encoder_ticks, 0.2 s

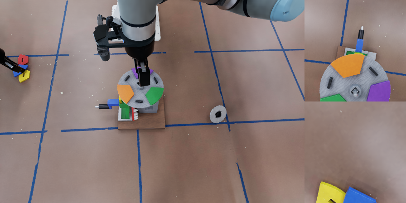R joints 44 -106 100 -46 133 97, 283 -558 20, -19 17 -97, -65 -76 0, 47. L joints -43 -156 -88 -63 -119 25, 527 5 302, 0 1 -100, -99 -13 0, 87. Camera 863 -5 804, -43 7 -90, 7 100 4
2547,840,3185,1523,3557,3152,47,1556,272,1048,1331,700,2335,87

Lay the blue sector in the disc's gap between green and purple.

2566,826,3220,1487,3569,3131,8,1556,272,1048,1331,700,2335,87
